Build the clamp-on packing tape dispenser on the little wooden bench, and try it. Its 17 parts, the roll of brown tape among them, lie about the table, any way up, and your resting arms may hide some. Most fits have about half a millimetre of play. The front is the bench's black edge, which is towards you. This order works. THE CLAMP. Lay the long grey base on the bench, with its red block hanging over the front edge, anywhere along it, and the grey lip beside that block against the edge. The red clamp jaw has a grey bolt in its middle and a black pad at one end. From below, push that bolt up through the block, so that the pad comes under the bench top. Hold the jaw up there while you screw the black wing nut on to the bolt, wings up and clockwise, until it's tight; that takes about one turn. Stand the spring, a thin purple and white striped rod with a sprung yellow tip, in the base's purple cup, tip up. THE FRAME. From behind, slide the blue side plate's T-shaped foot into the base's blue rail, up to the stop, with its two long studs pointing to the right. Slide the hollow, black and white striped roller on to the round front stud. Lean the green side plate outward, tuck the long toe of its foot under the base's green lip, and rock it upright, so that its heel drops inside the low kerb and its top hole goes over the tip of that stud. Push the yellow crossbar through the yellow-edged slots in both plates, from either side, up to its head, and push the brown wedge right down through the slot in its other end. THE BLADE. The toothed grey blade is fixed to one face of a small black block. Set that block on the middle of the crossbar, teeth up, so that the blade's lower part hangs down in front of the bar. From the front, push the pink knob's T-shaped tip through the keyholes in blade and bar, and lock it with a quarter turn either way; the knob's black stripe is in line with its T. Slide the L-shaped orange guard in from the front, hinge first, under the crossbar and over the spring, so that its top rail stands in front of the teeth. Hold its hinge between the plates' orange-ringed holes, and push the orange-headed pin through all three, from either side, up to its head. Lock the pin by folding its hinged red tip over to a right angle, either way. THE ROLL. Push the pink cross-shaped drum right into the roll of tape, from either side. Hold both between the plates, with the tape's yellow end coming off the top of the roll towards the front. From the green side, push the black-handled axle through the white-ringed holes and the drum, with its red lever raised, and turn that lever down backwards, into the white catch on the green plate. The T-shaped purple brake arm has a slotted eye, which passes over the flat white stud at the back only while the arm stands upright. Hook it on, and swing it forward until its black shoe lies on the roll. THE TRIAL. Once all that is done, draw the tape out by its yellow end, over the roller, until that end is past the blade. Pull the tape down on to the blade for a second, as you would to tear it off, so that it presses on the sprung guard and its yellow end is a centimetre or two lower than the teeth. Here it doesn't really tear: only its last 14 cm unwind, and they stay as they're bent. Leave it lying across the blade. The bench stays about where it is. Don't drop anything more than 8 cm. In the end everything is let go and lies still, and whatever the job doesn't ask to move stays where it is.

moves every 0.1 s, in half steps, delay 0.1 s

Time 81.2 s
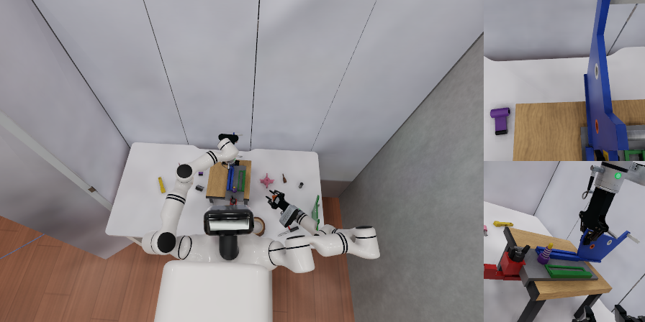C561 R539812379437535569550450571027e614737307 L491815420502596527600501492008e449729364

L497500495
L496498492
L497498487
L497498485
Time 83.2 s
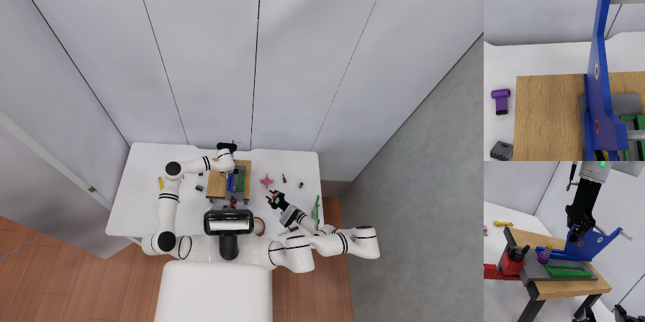C561 R539812379437535569550450571027e614737307 L489815408503596527600500491008e439726365

L496498486
L496498486
L496500486
L494500485
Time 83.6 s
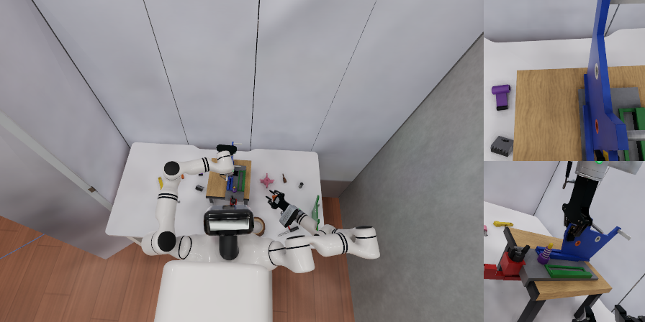C561 R539812379437535569550450571027e614737307 L489815405502596527600500491008e438725365

L495500488
L495500488
L496500486
L494500485
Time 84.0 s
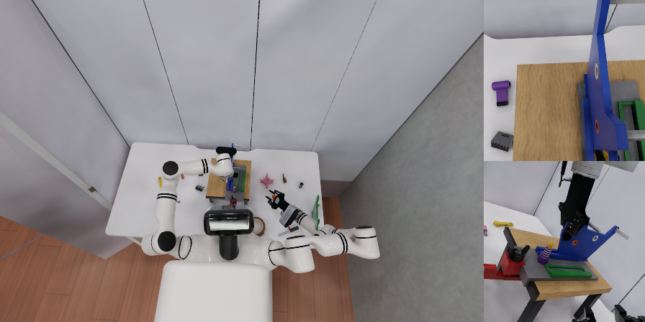C561 R539812379437535569550450571027e614737307 L489815402503596527600500491008e437725365

L494498485
L495498488
L496500489e501490498
L495500488500498503493e501490498
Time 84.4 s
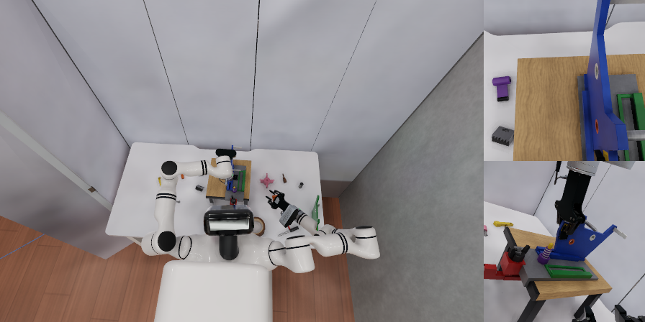C561 R539812379437535569550450571027e614737307 L489815400503596527600500492008e436724365

L496498483
L497500482500502500493
L500500484500504497493
L499500486
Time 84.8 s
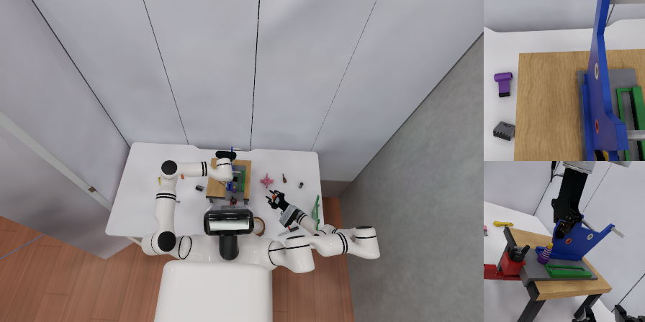C561 R539812379437535569550450571027e614737307 L488815397502596527600500491008e436723365

L500500482499496502493
L498502480499494502493
L498502480499500502493
L498502480499506502493
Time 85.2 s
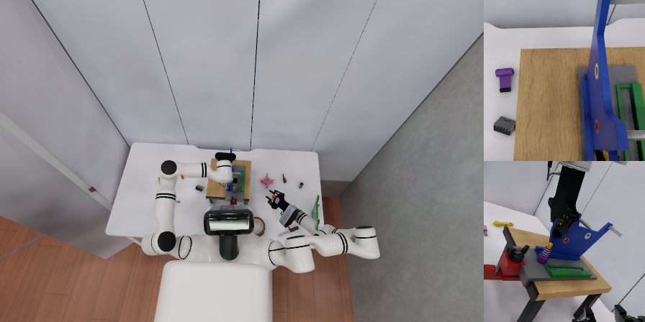C561 R539812379437535569550450571027e614737307 L488815395501596527600500494008e436723365

L497500482
L497500479503498500493
L497502479506494500493
L497500482
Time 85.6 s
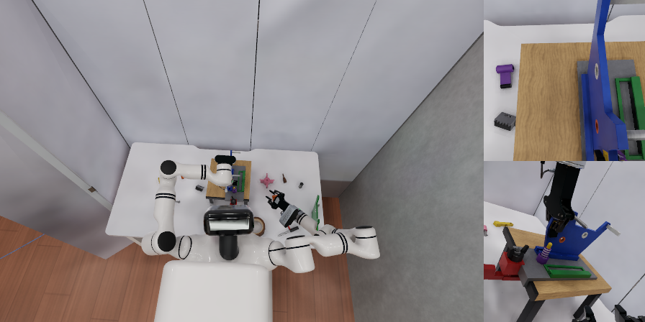C561 R539812379437535569550450571027e614737307 L488815392501596529600500495008e435722365

L497500482494506500493
L500500500500500500493
L500500500500500500493
hold
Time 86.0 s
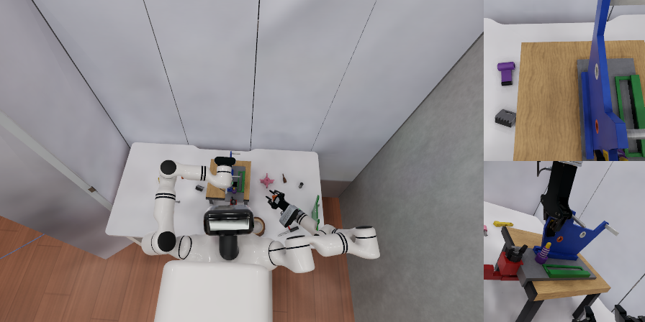C561 R539812379437535569550450571027e614737307 L488815391501596528600501493008e435722365

hold
hold
L500500500
L500500503
hold
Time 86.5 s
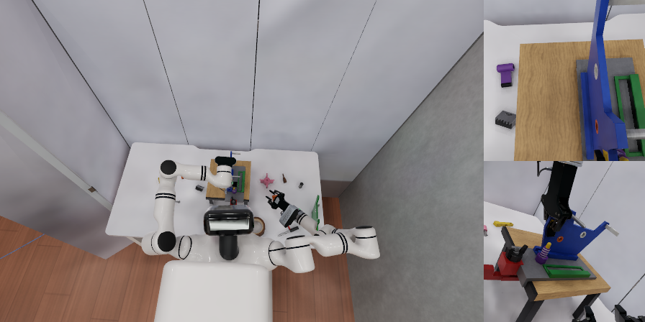C561 R539812379437535569550450571027e614737307 L488815391501596528600501493008e435722365

hold
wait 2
L500500500501502498493
L500500497
L499500492
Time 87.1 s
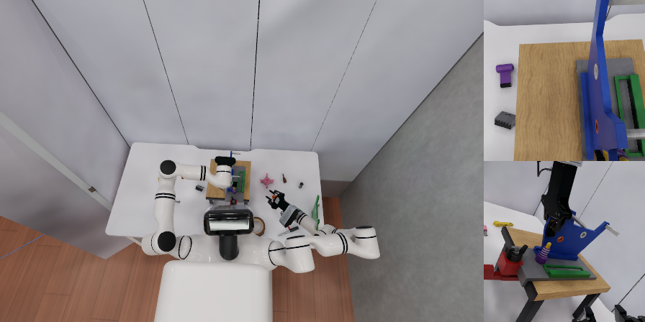C561 R539812379437535569550450571027e614737307 L488815391502596528600500492008e435722365

L499500489
L500500500
L500500500
hold
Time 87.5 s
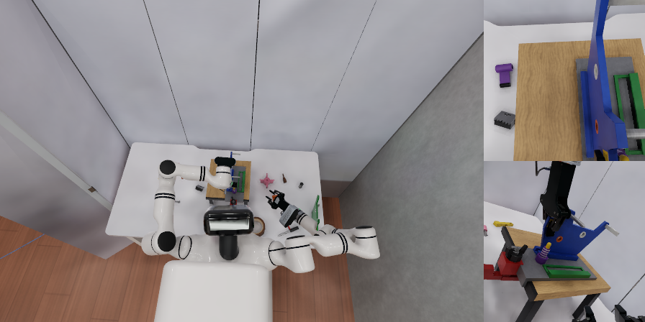C561 R539812379437535569550450571027e614737307 L488815390502596528600500492008e435722365

hold
hold
L501500498500498500493
L501500498500496500493
hold
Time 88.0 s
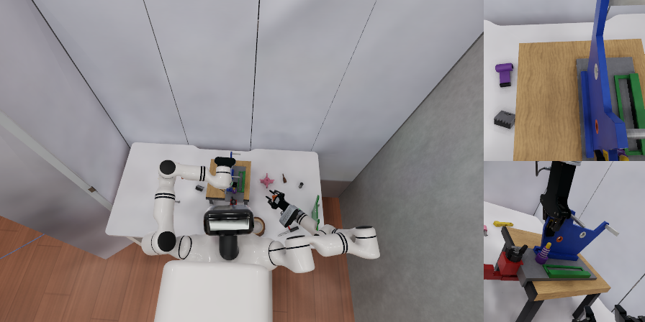C561 R539812379437535569550450571027e614737307 L488815390502596529600500493008e435722365

hold
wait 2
L500500497
hold
L500500497
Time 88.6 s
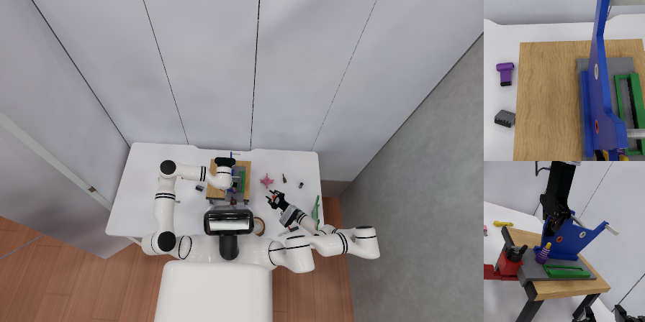C561 R539812379437535569550450571027e614737307 L488815390502596529600500494008e435722365

L500500494
L501500493
L499500492
L499500492
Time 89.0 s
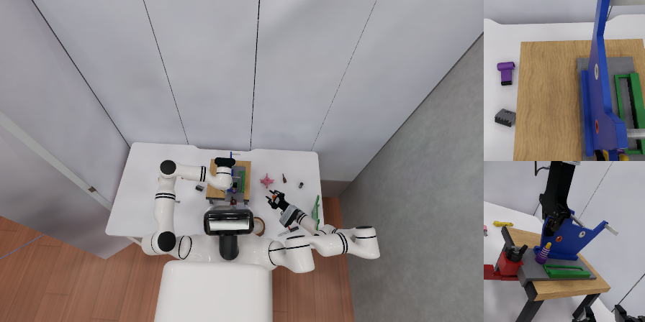C561 R539812379437535569550450571027e614737307 L488815389501596529600500494008e435722365

L500500494
L500500494
L500500494
L501500496
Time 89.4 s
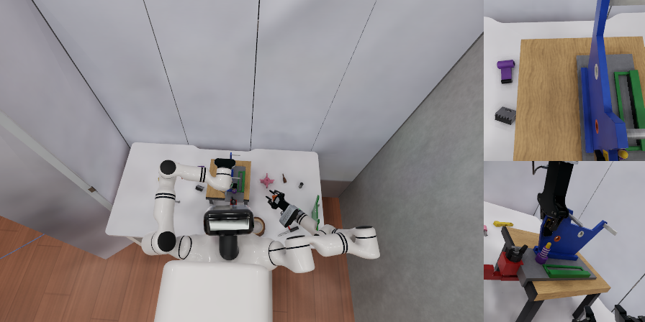C561 R539812379437535569550450571027e614737307 L488815389502596529600500494008e435722365

hold
hold
hold
R509504502499494489513 L500500497500500500514
R518508507499488476513 L500500497500500500514
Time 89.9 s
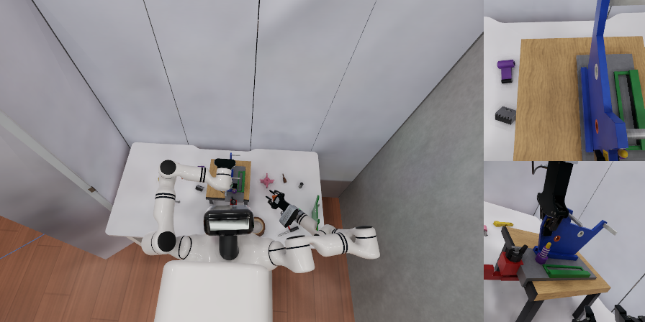C561 R539813379437538568548449572033e614735308 L488815388502596529600500494010e435722365

R538512516499480457507 L501500498500502500511
R553518524498476446500
R571522533498470433500 L500478494
R580524538498466425500 L497456487
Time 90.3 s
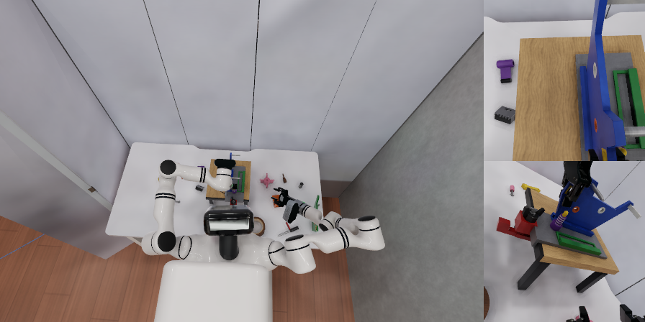C561 R549818382445562556514441579040e611722315 L488814387502596528600500493021e434720365

R587520552500464422500 L497428479500504494500
R583520557502462423500 L496412473498508490500
R575516566503460424500 L493420465491518477500
R564516567502460426500 L492434454486526464500
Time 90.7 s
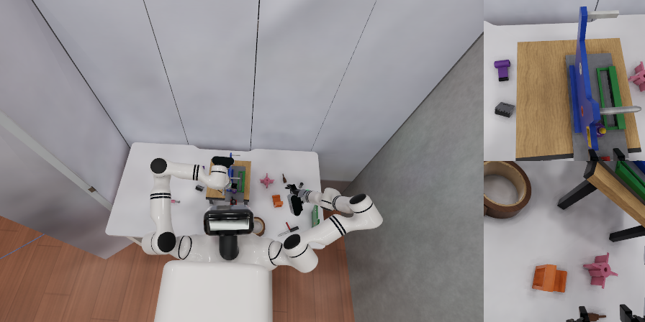C561 R570826389476587543462451578040e600709330 L490798380515596524598489483021e425714362

R557522566500460425500 L479454454484520466500
R554530563499460426500 L479464459485516472500
R546540557496464434500 L482476469488512480500e427502462
R539548551496468439500 L485484477492506485500e448500469
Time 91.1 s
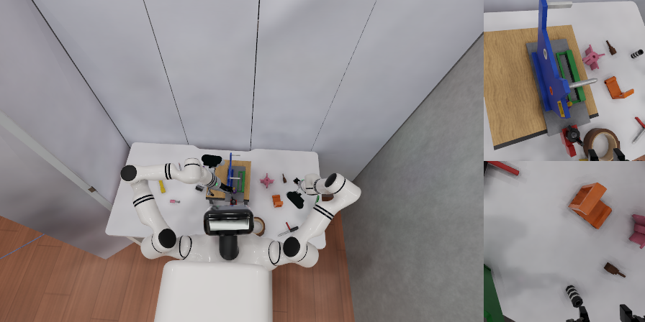C561 R586832401514591540425484564040e583710346 L488789370538592510589467470021e406713356

R519554542498478462500 L492492491496502492500
R515562528497488479500 L496500499
R516554518498496490500
R504546511
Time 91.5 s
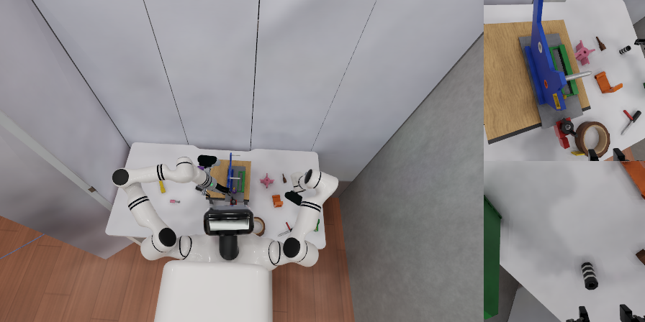C561 R590843410528587541417500555040e573720355 L487788369541591508588463469021e401713353

R503526503
R500510497
hold
hold
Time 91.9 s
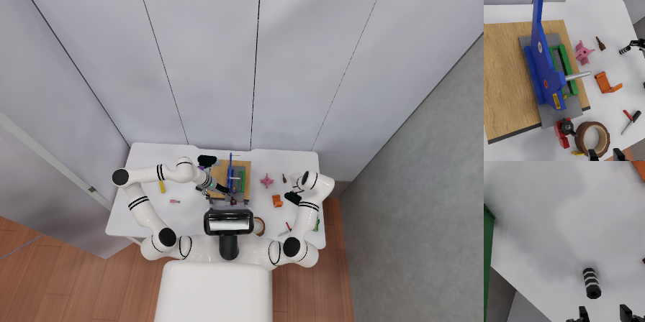C561 R590846410528587541417500555040e572726356 L487788369541591508588463469021e401713353

hold
R502520501
R505538504
R504556501
R503566503
R504556501
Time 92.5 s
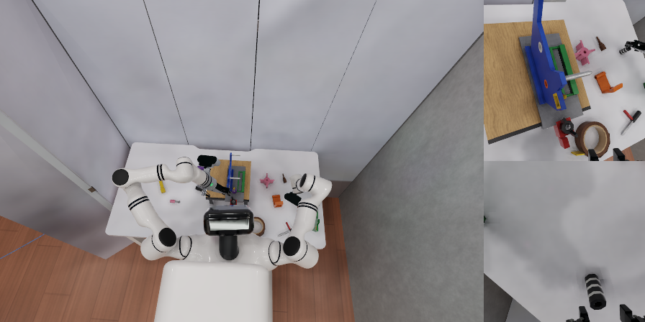C561 R592854412528586542417500555040e571733356 L487788369541591508588463469021e401713353

R503542503
R503526505
R499520504
R499512502
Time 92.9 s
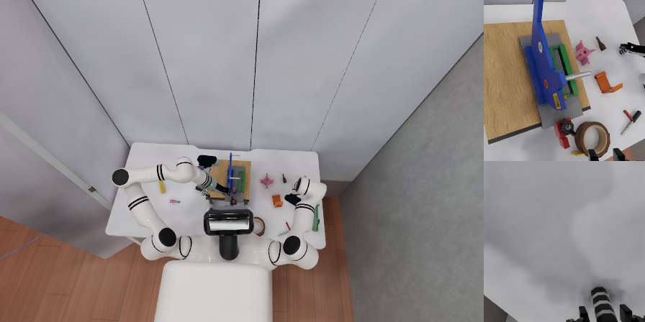C561 R593860413528587541417501555040e569740356 L487788369541591508588463469021e401713353

R498504499
hold
hold
hold
R500502497499498502460
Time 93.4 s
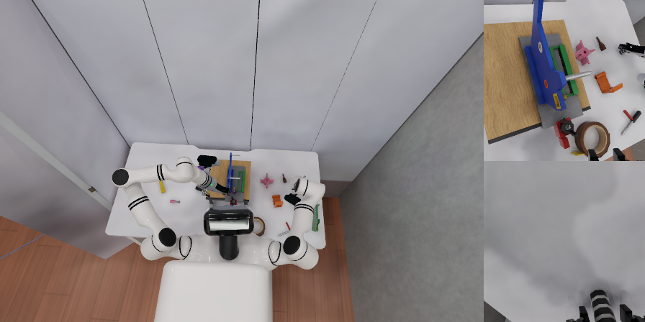C561 R593861413528587541417501555040e568741356 L487788369541591508588463469021e401713353

R500500497499498502461
R501500498500500500475
R502500501500500500482
R500500500500500500482
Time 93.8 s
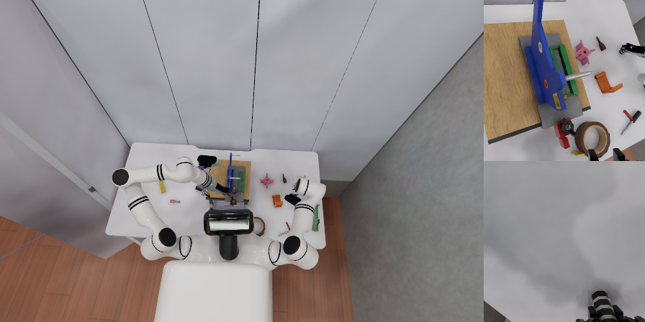C561 R593861413527587541416501555020e568740356 L487788369541591508588463469021e401713353

R497500503500500500482
hold
hold
hold
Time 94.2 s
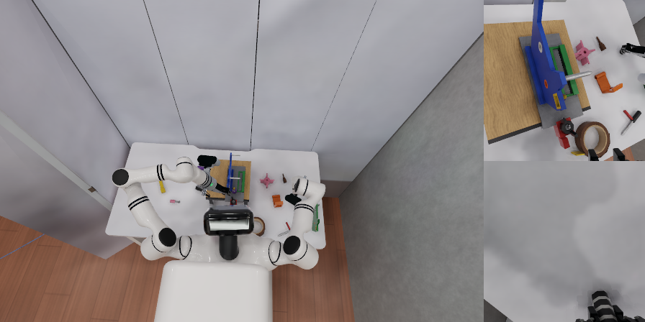C561 R594861413528587541417501555020e568741356 L487788369541591508588463469021e401713353

hold
hold
hold
R501478498
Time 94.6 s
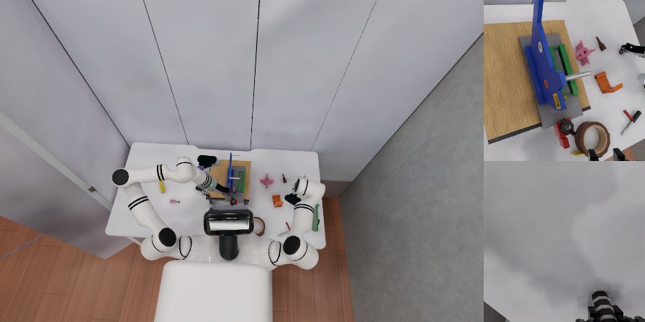C561 R593861413527587541416500555020e568738356 L487788369541591508588463469021e401713353

R501456498
R500426503503504505490
R496408502503510513490
R473400495504520532490
